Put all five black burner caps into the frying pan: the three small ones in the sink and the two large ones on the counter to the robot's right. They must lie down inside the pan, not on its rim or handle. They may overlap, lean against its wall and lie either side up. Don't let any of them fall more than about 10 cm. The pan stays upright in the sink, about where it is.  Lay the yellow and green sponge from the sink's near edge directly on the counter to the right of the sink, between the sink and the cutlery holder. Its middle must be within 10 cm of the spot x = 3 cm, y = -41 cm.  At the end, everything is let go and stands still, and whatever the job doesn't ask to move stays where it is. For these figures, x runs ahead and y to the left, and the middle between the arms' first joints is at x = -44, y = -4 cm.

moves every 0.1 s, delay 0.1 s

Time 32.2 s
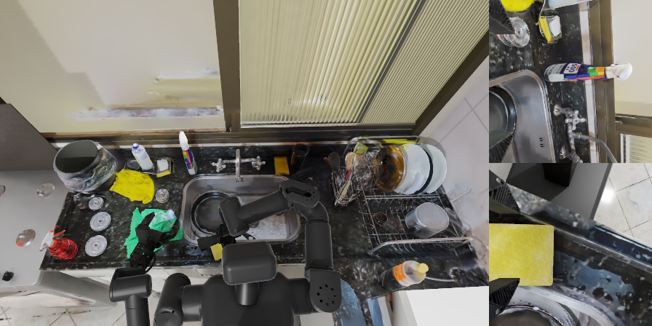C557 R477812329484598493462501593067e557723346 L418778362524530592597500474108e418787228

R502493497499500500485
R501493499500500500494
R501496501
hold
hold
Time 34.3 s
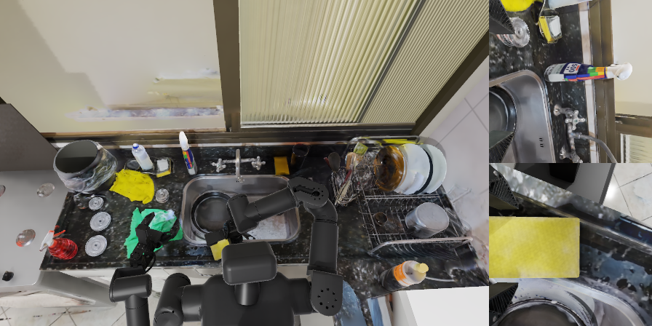C557 R484813334484599494464500593088e564717345 L418778362524530592597500474108e418787228

R500502499
hold
hold
R499504499
R499506499500501500500
R499505499
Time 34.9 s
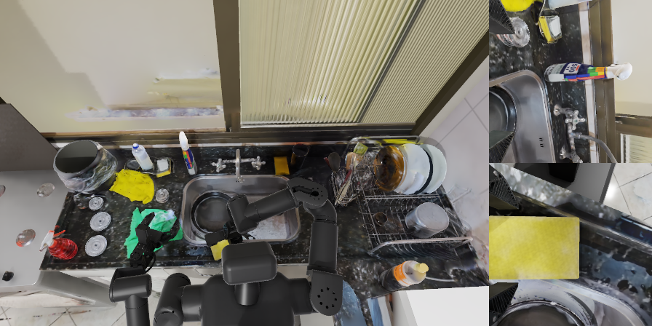C557 R484814333484599494464500593088e563718345 L418778362524530592597500474108e418787228

R500503499
hold
hold
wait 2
R500500500500501500464
R501500500500501500464
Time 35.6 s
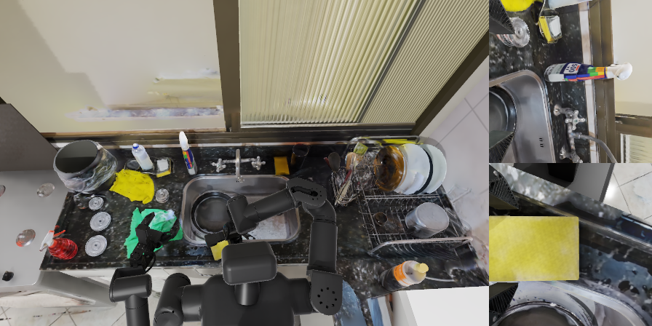C557 R484815333484599494465500594083e563718345 L418778362524530592597500474108e418787228

R500500499499500500470
R500500499499500500486
R501496501500501501486
R502493503499503501486
R505487508499505502490
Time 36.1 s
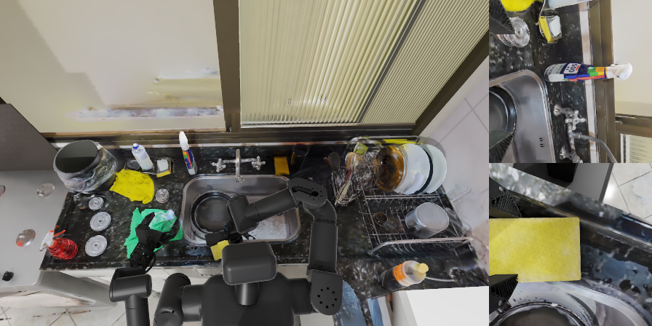C557 R484814333484598493467501594067e566718345 L418778362524530592597500474108e418787228

R508483513499508503490
R515482518499510503490
R521482521499512503490
R526486521500513502490
R528490521500513501490
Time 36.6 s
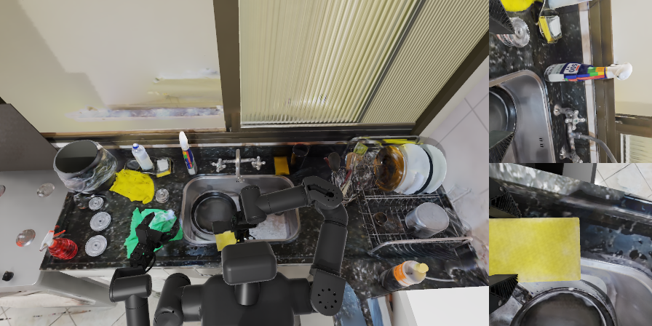C557 R493807341478597495485502599067e577716342 L418778362524530592597500474108e418787228

R529495519500512500490
R530496519500511499490
R531499517500511499490
R531500518500512499490
R532501516499512499490
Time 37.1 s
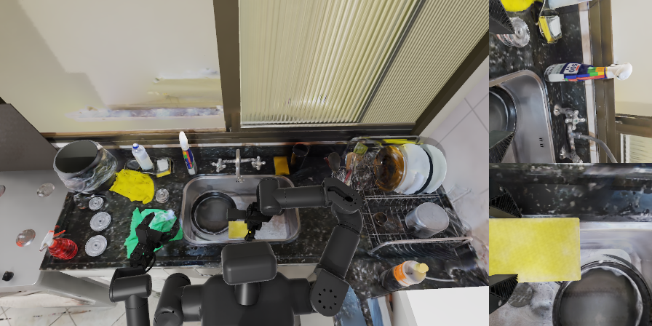C557 R507806350478598499505502600067e591716337 L418778362524530592597500474108e418787228

R532501517500511499490
R532501517500511499490e521496487
R532501515500512499490e520495487
R532500516500512499490
R532500516500512499490
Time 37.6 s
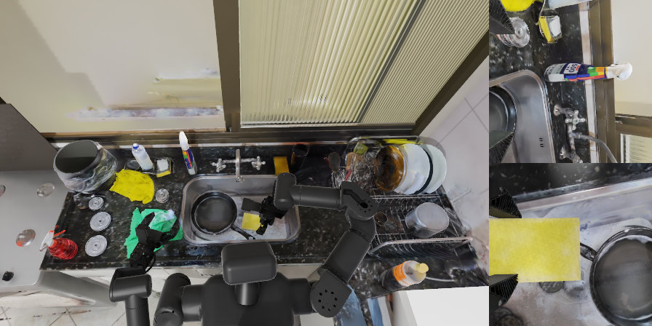C557 R523807357480598502525503597067e601716331 L418778362524530592597500474108e418787228

R533499515500512499490
R533499515500512499490
R533498515500512500490
R533497515500512500490
R533497515500513500490
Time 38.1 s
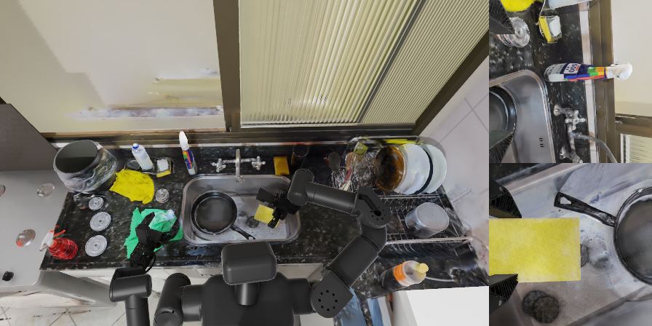C557 R539807364482598506545503589067e610717324 L418778362524530592597500474108e418787228

R532497514501513500490
R533496514501512500490
R533495513501512500490
R533495514501512500490
R533496514500512500490
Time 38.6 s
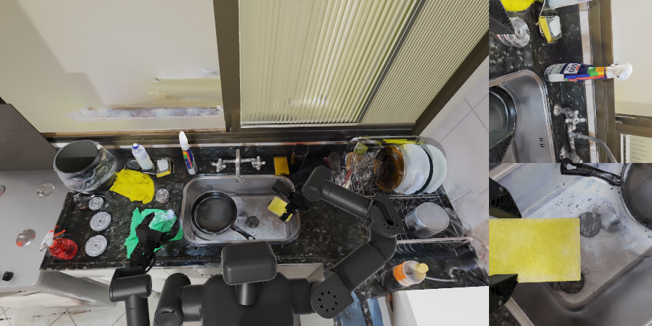C557 R555805371484598511563502578067e617718317 L418778362524530592597500474108e418787228

R533496514501513500490
R533496513501513500490
R533498513501513500490
R533500513501513500490
R533503512500512500490
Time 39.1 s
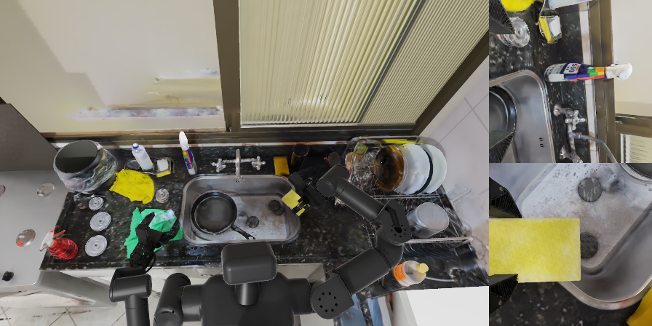C557 R572805378487598516578500562067e621719312 L418778362524530592597500474108e418787228

R533505512500512500490
R519504507500508500490
R516507505499507500490
R516510506499507500490
R518511506499507499490
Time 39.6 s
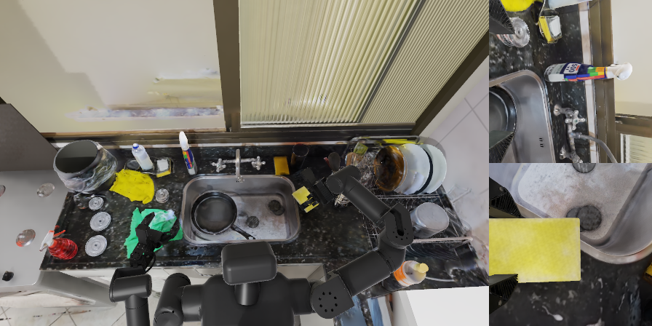C557 R583808382490598517587500549067e622720310 L418778362524530592597500474108e418787228

R510506503499504500490
R507506502499503500490
R506507503500503500490e499496502
R506508502499503500490e498496502
R506505502499503499490
